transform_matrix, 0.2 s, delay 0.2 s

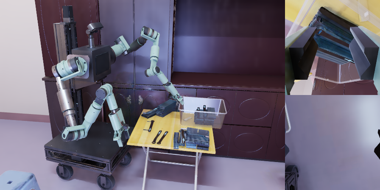R 407 -461 150, 28 1 -96, -2 -100 -1, 75. L 602 158 196, 49 34 -80, -67 73 -10, 32. Camera 932 -1619 905, -32 88 -34, 94 34 0
right matrix: 0.959 -0.022 0.284 0.407 -0.025 -1.000 0.007 -0.461 0.284 -0.013 -0.959 0.150; gripper: 0.075
left matrix: -0.551 -0.674 0.492 0.602 -0.592 0.732 0.339 0.158 -0.588 -0.104 -0.802 0.196; gripper: 0.032

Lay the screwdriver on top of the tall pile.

right matrix: 0.959 -0.022 0.284 0.406 -0.025 -1.000 0.007 -0.461 0.284 -0.013 -0.959 0.150
left matrix: -0.624 -0.473 0.622 0.557 -0.446 0.869 0.212 0.088 -0.641 -0.145 -0.753 0.155; gripper: 0.031
